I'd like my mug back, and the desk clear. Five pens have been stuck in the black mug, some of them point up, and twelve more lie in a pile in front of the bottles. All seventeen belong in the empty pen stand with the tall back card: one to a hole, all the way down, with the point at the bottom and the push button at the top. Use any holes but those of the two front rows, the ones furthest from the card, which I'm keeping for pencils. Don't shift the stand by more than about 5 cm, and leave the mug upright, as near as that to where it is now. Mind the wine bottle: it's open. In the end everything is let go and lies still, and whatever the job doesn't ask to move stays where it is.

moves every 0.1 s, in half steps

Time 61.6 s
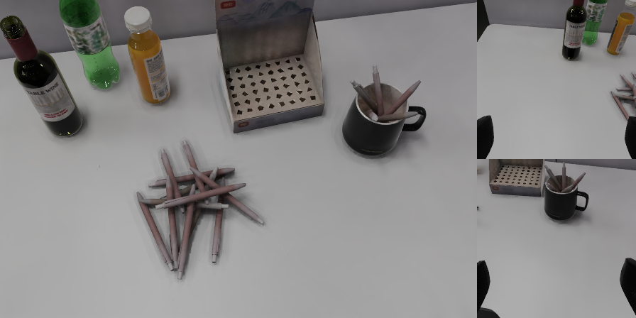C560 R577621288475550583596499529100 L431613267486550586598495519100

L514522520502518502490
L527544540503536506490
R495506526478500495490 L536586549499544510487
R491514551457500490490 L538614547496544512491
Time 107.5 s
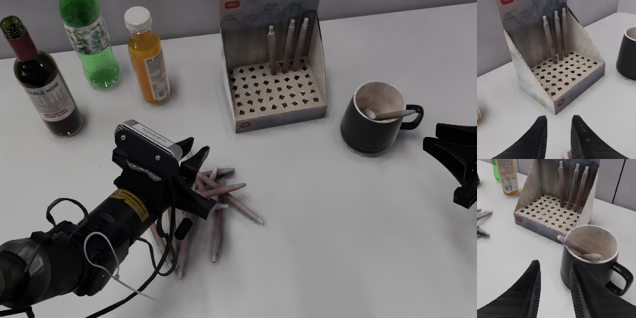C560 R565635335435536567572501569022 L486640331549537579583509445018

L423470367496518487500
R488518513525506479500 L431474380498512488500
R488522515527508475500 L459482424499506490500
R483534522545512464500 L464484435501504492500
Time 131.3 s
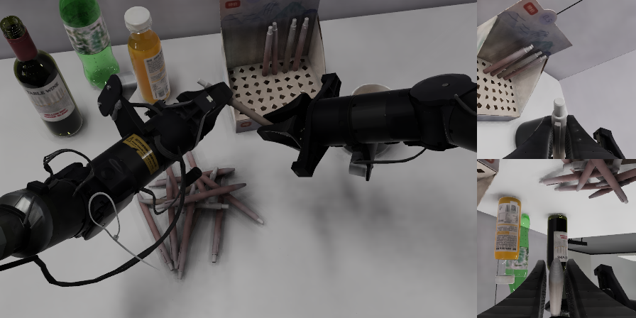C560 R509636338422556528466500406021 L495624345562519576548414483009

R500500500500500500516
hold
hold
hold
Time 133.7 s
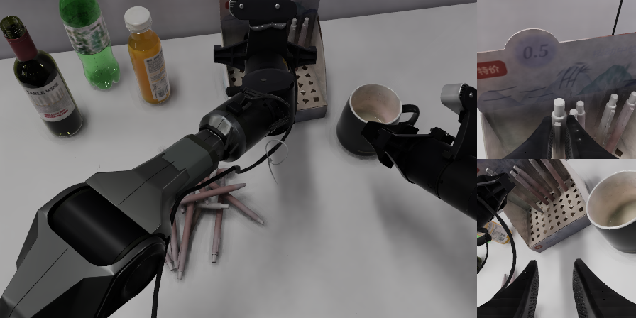C560 R548636336459549577581559506026 L510639386501544590600503498009

R560496490573438433500 L490490529
R561498484571434433500 L496492514
R557502479560432441500 L501492504
R550508474547430450500 L502492502
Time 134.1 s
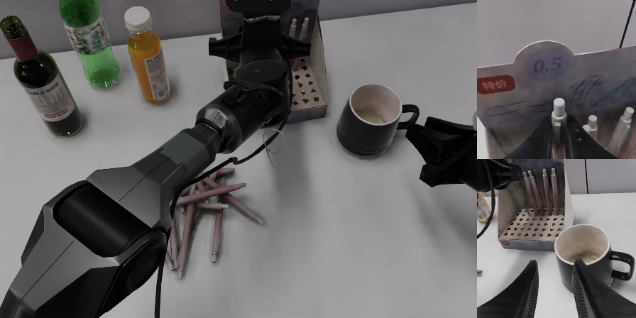C560 R562635337450537578587519547026 L509639388500543590600503499009

R530510474529440465500 L502490502
R515506478521450477500 L502490502
R502500484511468489500 L500492500
R493498489506480497500 L500496500
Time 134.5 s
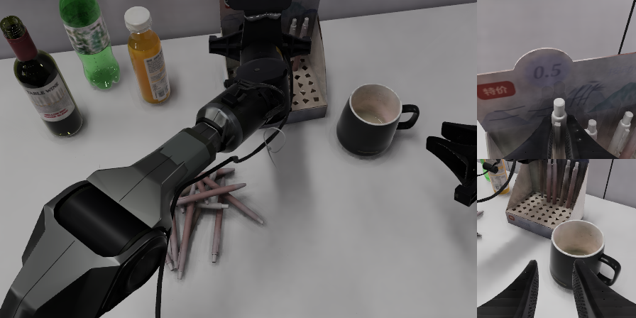C560 R567636336438537569575502566026 L509638389499543591600503499009

R489498491504488501500
R489498492502492502500
R491498493502492502500
R489498492502492502500
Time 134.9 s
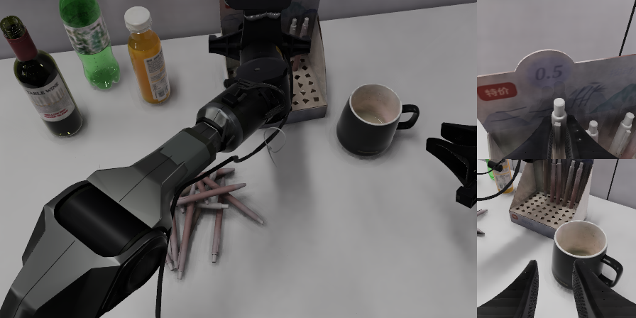C560 R566636335437537568574501568026 L509638389499542591600503500009

R491498495502494502500
R494498497
hold
hold
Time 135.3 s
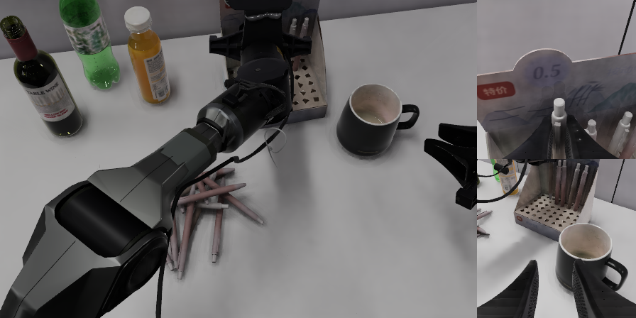C560 R566635335435536567572501569026 L509638389499542591600503499009

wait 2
L500502500
L498504500
L498508500
L500512500
L500516500
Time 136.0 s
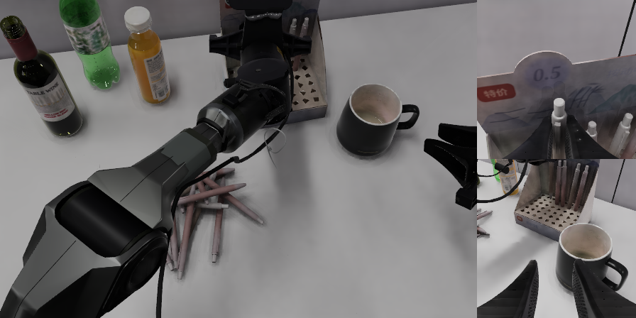C560 R565635335435536567572501569026 L509638389499542591600504499009

L500520498
L498522498
L498520498
L500522498
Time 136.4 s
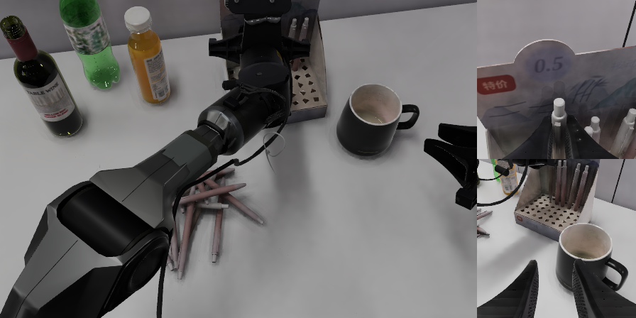C560 R565635335435536567572501569026 L509640389498542591600504500009

L500522498
L498518498
L500516498
L500512498
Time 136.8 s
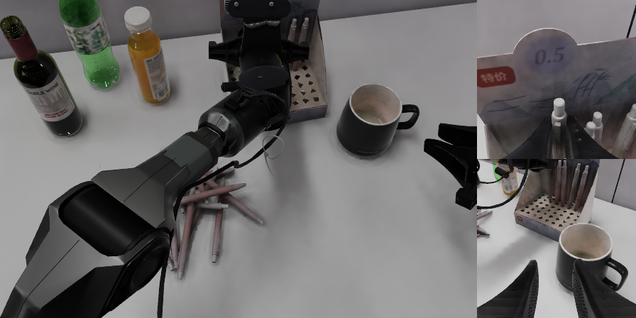C560 R565635335435536567572501569026 L508641389498542591600504500009

L500510498
L500510498
L500510498
L500506498
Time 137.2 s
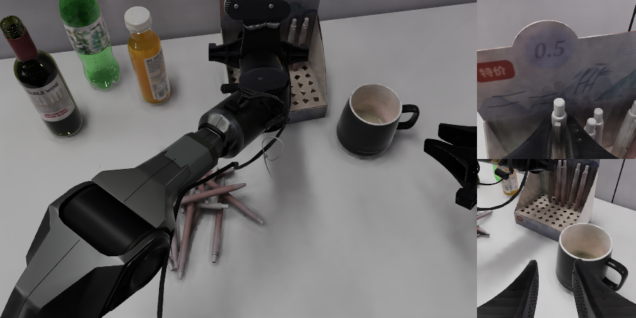C560 R565635335435536567572501569026 L508642388498542591600504500009

hold
hold
hold
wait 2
L500504500
